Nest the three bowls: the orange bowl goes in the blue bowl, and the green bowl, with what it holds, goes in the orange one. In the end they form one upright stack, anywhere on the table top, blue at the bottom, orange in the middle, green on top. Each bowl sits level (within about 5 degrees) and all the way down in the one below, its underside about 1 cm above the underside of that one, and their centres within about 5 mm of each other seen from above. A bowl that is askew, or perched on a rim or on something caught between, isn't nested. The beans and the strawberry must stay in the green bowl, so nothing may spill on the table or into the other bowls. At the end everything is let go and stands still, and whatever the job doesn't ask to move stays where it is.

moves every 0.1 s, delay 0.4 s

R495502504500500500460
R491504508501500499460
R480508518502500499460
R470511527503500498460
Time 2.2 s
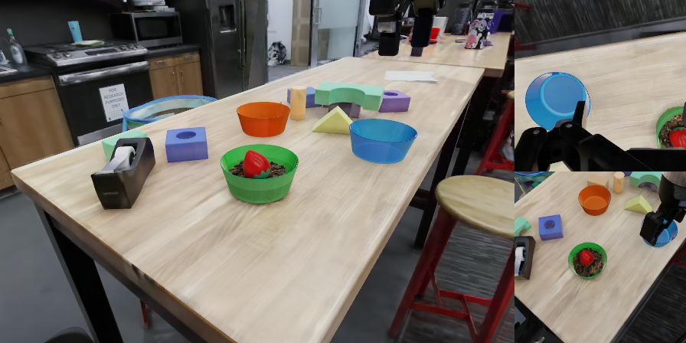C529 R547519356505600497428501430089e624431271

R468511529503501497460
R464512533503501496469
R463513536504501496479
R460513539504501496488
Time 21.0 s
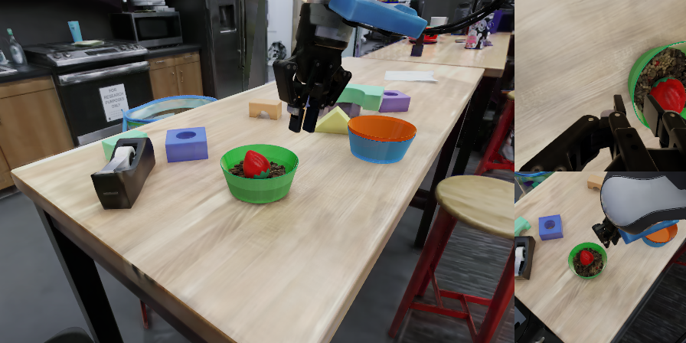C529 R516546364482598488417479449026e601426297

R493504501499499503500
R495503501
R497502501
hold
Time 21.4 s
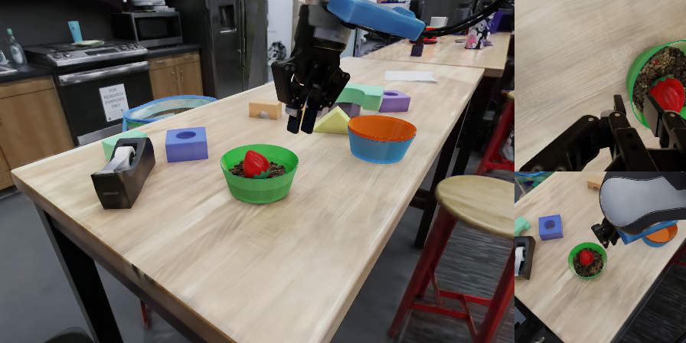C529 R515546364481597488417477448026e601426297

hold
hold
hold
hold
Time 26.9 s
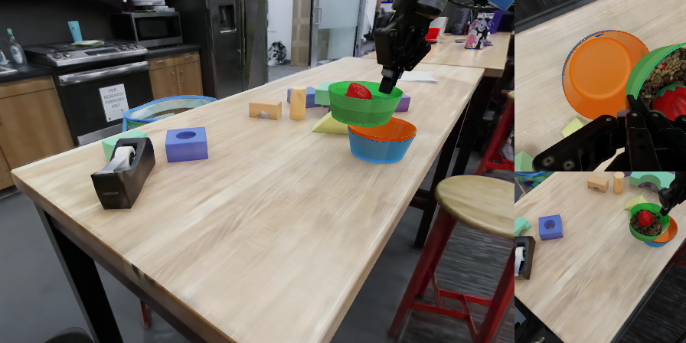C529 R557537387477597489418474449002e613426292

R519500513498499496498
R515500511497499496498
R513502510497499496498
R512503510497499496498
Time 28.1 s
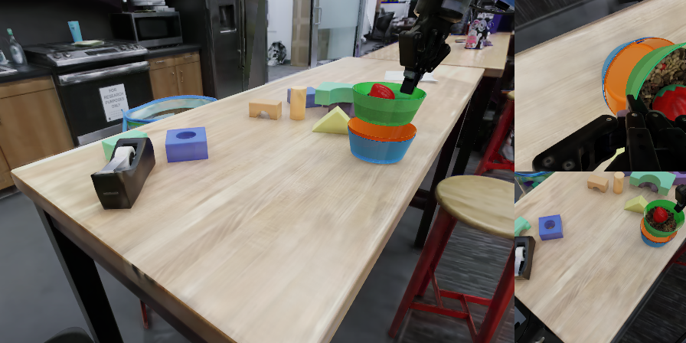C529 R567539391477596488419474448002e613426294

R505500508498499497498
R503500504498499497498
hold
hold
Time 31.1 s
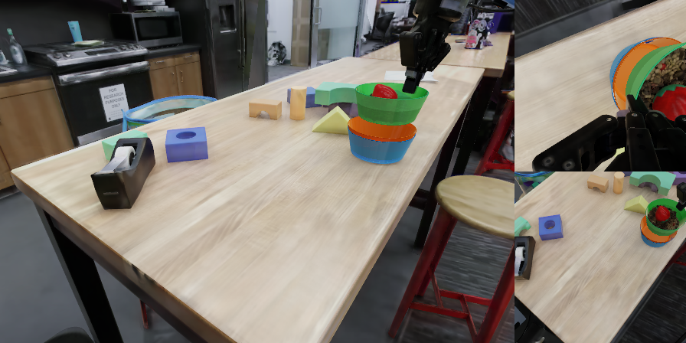C529 R569539393480597486418476448002e611426297

R496521508
R496519508
R496518508
R496516508501500503498
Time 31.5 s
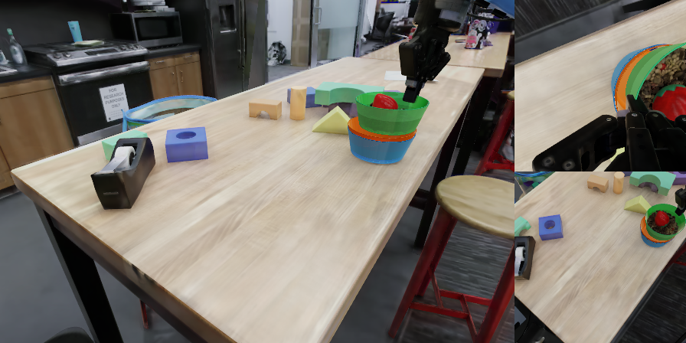C529 R569544391481597485418476448002e611426298

R496516508502500503498
R496516508502499503498
R496515507502499503498
R496512507
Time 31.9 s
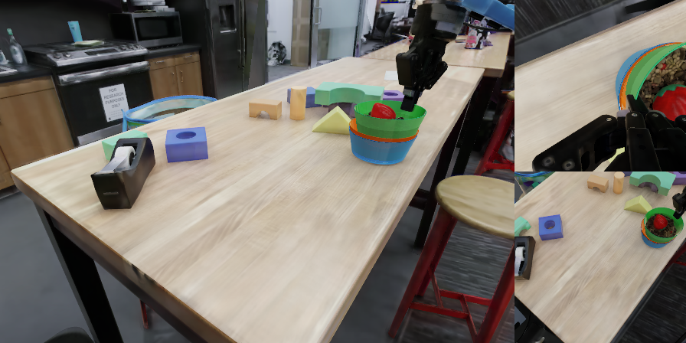C529 R569547391482597485417477449002e609426300

R496509507
R497507508
R497507508
R498506506
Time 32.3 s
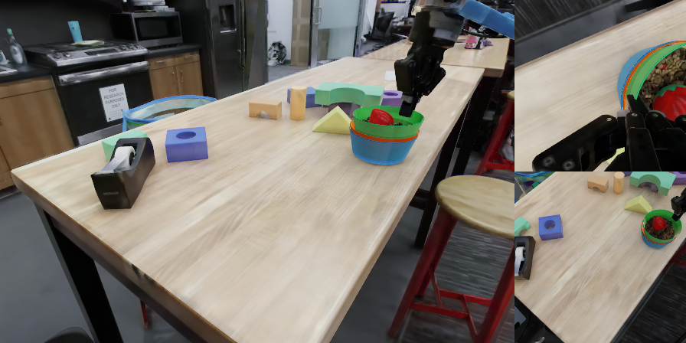C529 R569550391481597486417477449002e608426301

R499505504
R499502503
R499501502
R499501502
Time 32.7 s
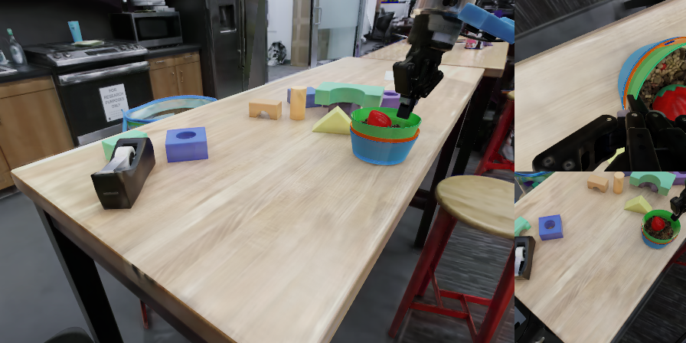C529 R568551392480597487418476448002e608426302

R499501501
hold
hold
hold
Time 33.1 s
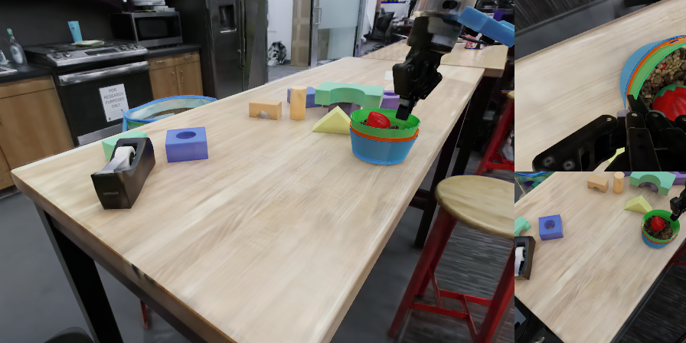C529 R568551393479597487418475448002e607426303

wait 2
R499501501500500499524
R500501501500500499524
R500501500499500499522
R501501499499500499513
R501498500
R500496500
R500496500
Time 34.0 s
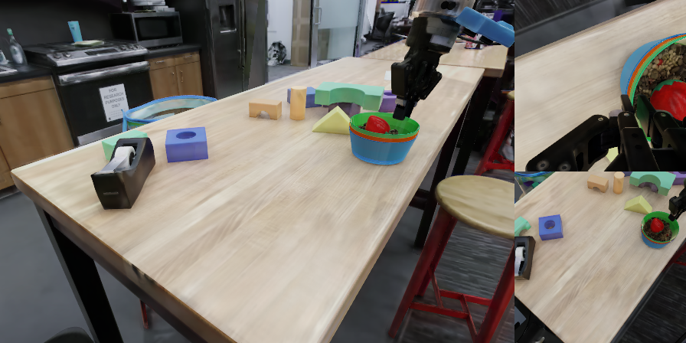C529 R568552393479597487419476447022e607426303

R500496499
R501497498
R501498497
R501498497
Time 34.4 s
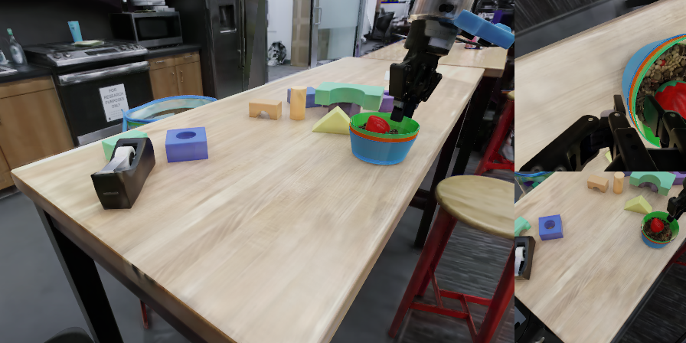C529 R568552394480597487418476447026e606426304

R501498497
R502494498
R503489498
R507476501
R510464503
R513456505
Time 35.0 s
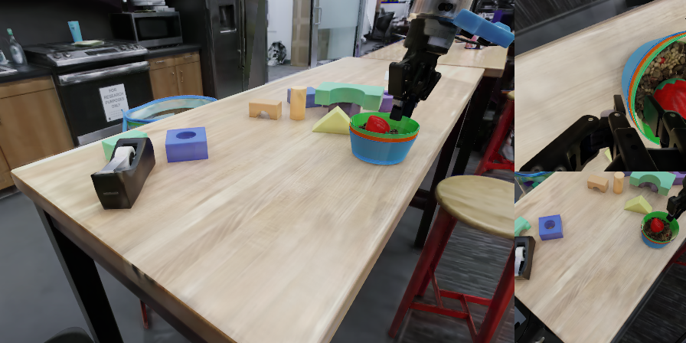C529 R567552394480597487419476447026e607426303

R515452505
R513461504
R511471502
R508485500
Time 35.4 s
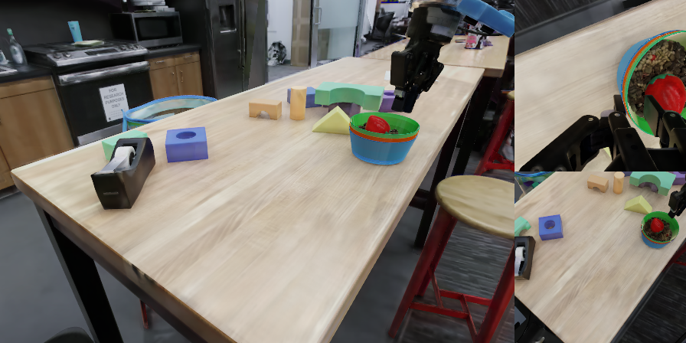C529 R568545395479597486419475448026e609426301

R507494500
R506500500
R506501500
R505501500
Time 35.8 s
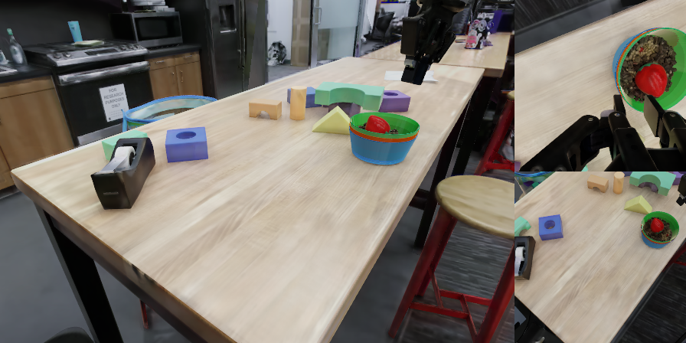C529 R570534396478597487419474448026e612426296

R505501500
R504501500
R503500501
hold
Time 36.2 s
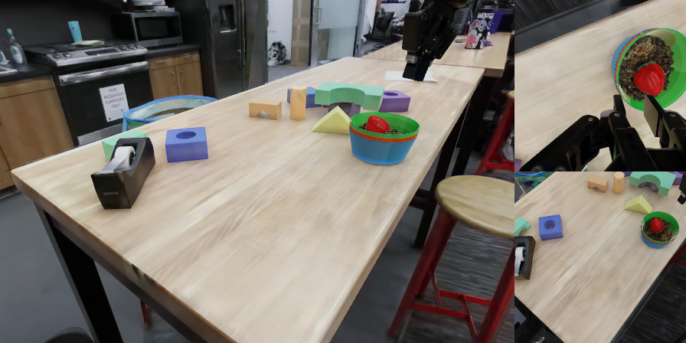C529 R570533396478597487419475448026e612426296

hold
hold
hold
hold
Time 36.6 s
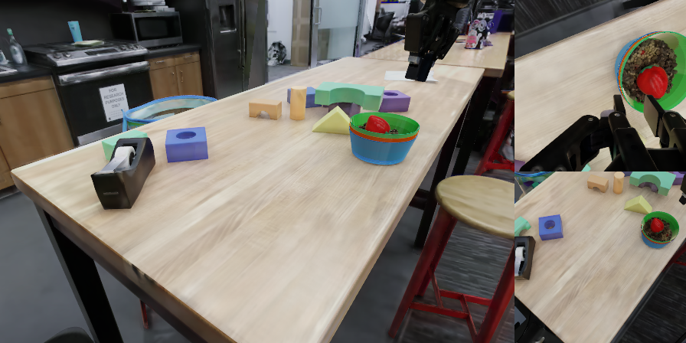C529 R572533396480597487418476448026e612426296

hold
hold
hold
hold
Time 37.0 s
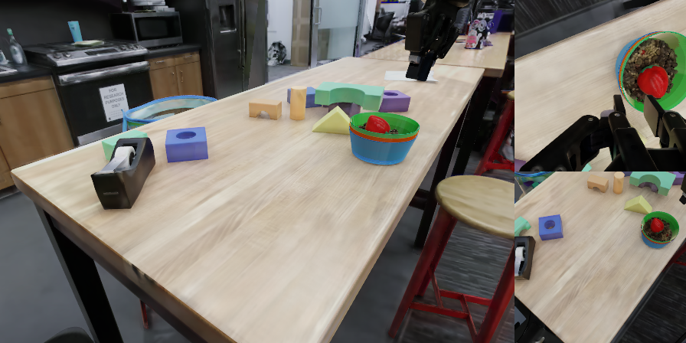C529 R572533396480597487418476448026e612426296

hold
hold
hold
hold
